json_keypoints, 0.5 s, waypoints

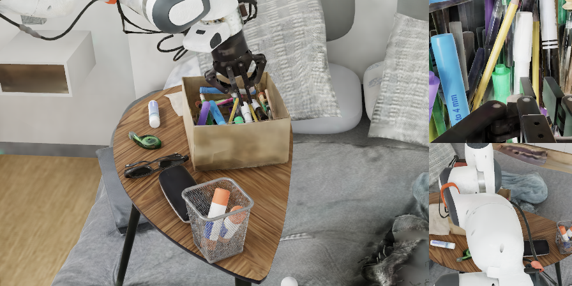R 769 245 103, 27 9 -96, 96 7 28, 15. Camera 656 -1123 820, 3 86 -52, 100 -4 -1
{"arm": {"points": [735.8, 234.0, 218.0, 751.8, 243.4, 98.1, 785.7, 245.9, 108.0]}}

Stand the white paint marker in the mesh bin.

{"arm": {"points": [743.2, 228.8, 202.1, 758.9, 242.9, 82.6, 793.1, 245.5, 92.8]}}
